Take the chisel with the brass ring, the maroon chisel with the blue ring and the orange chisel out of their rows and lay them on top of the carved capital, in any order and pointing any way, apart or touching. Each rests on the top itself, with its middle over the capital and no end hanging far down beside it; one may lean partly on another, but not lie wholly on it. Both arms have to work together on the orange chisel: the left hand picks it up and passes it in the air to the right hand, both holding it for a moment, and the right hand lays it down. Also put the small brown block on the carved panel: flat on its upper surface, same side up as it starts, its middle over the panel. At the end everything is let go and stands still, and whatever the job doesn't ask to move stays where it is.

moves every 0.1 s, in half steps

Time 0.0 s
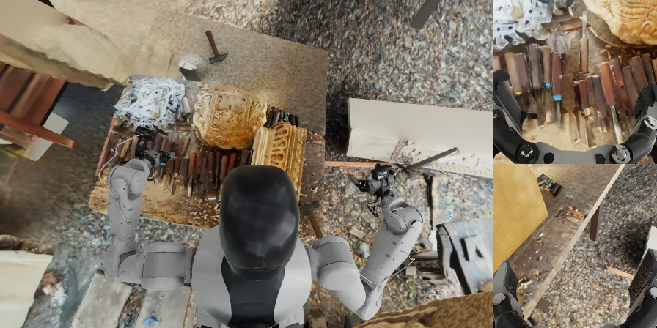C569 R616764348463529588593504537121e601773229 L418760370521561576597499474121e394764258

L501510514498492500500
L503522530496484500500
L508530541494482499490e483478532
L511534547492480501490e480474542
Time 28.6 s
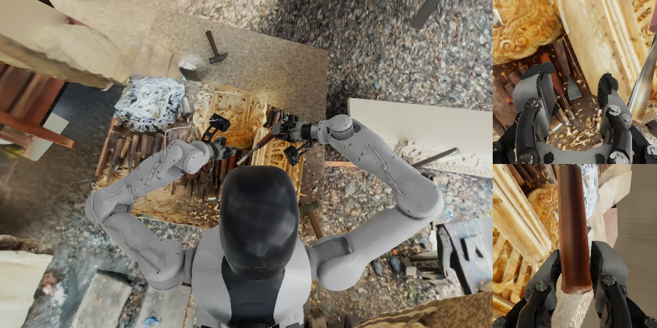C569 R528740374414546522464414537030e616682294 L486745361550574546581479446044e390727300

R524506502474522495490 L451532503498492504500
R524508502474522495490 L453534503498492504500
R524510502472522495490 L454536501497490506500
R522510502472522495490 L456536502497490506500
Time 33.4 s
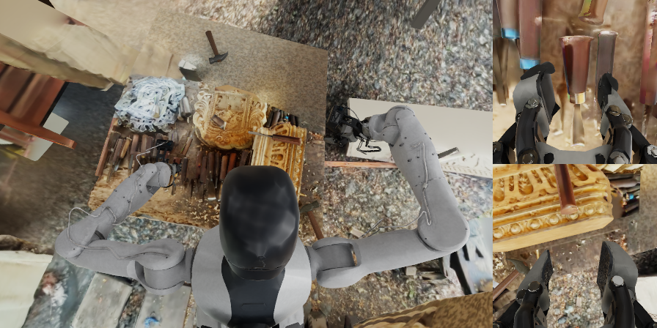C569 R575733368436572526539500592049e625680274 L420799365504586550600500492044e375725270

R508492499502502502500
R510492499
R512494497
R512494497500502500500e515522493
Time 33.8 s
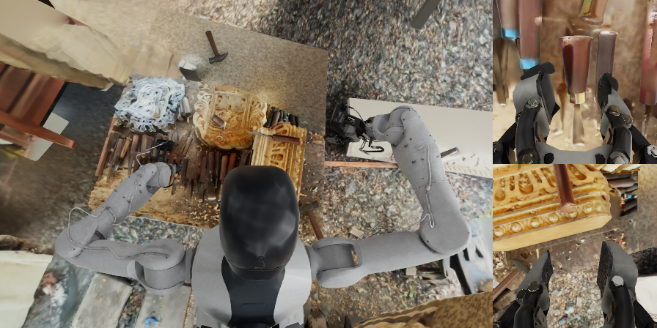C569 R577731368436572527540500592049e626682273 L420799365504586550600500492044e375725270

R510492499502504502500
R508494499
R504498498
hold
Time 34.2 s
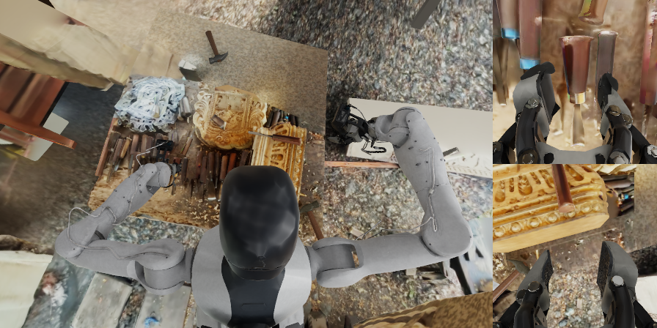C569 R578730368436571529541500591049e628685272 L420799365504586550600500492044e375725270

Re504508502
Re504508502
hold
hold
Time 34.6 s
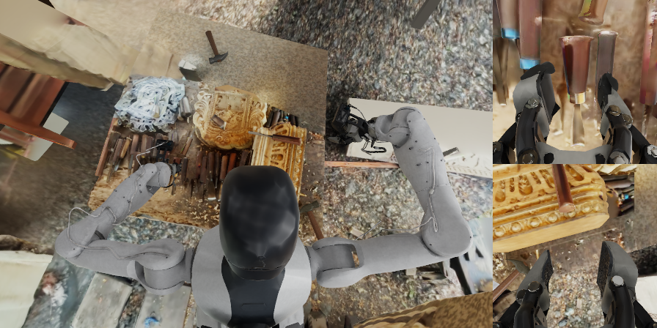C569 R578730368436571529541500591049e628686272 L420799365504586550600500492044e375725270

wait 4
L498514500
L498528500
L500536498
L500536498
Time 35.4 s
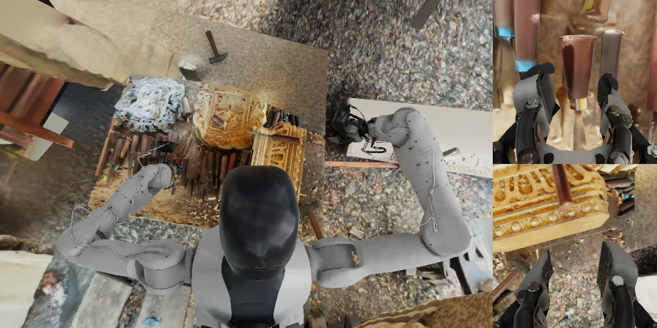C569 R578730368436571529541500591049e628686272 L420804365504586550600500492044e375727271

L500532498
L500530498
L502522498
L502514498
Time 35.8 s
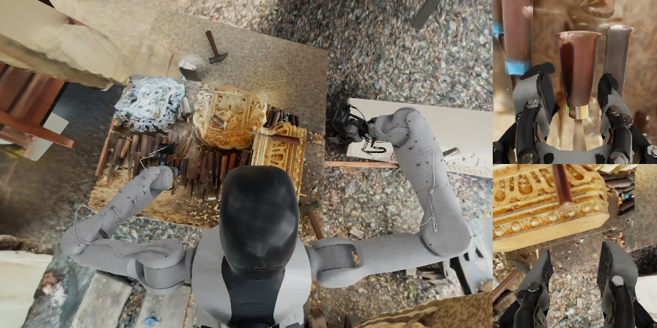C569 R578730368436571529541500591049e628686272 L420809365504586550600500492044e376729271

L500506498
hold
L500500498500500500460
L500500500500500500460
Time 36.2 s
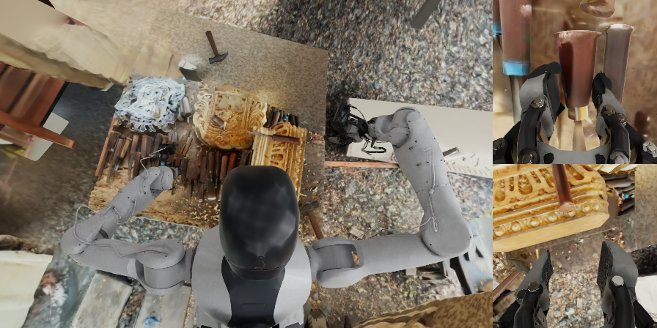C569 R578730368436571529541500591049e628686272 L420810365504586550600500492029e376729271

L500500500500500500469
L500500500500500500474
L500500500500500500474
L500500500500500500474
L500486496
L499470490
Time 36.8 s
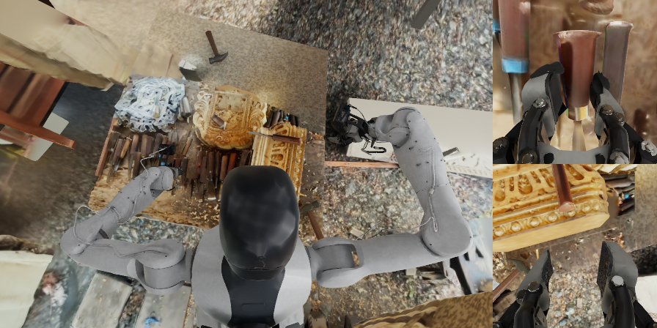C569 R578730368436571529541500591049e628686272 L420809364504587550600500492027e376728271

L499446494
L498432502
L499438506
L498450504
